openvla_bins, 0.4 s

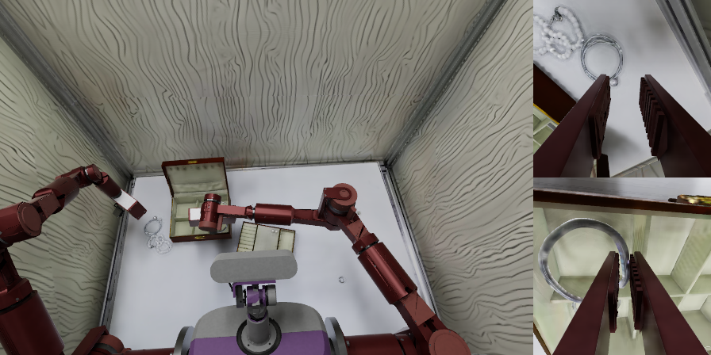R -211 185 1135, -17 40 90, -98 5 -21, 7. L -496 129 1099, 1 48 88, -82 -49 28, 20. Camera 1142, -1 -49 -87

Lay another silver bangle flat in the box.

130 136 142 128 128 128 0 128 128 128 128 128 128 53
